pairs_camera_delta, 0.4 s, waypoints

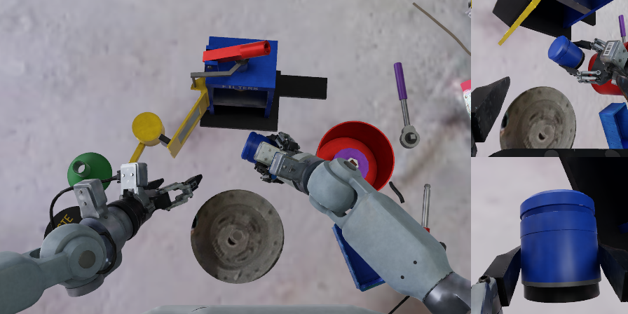R 63 -12 1323, -39 -23 89, 37 -92 -7, 66. L -104 41 1123, 49 -36 80, 83 -10 -55, 94. Camera 1329, 0 -19 -98

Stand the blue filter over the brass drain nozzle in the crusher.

R: position x=-1 y=+0 z=-5 rotation rx=-0.2 ry=+0.0 rz=-0.1 grip=-41 | L: position x=+28 y=+8 z=-34 rotation rx=-1.9 ry=+6.8 rz=-4.6 grip=+1
